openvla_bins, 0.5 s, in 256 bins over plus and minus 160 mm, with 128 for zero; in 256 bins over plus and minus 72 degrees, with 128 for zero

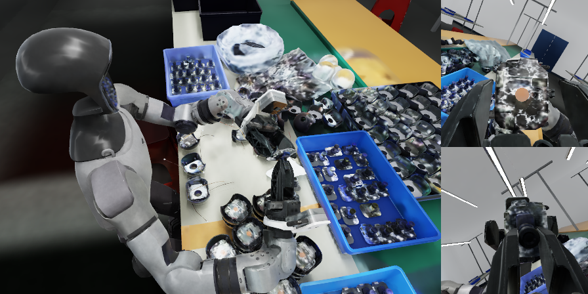R 122 37 474, 7 -99 9, 82 11 56, 15. L 119 13 476, 37 59 -72, -86 -6 -50, 56. Camera 697, 0 -64 -77

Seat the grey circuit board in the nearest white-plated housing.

128 128 128 128 128 128 1 127 128 128 127 128 128 148
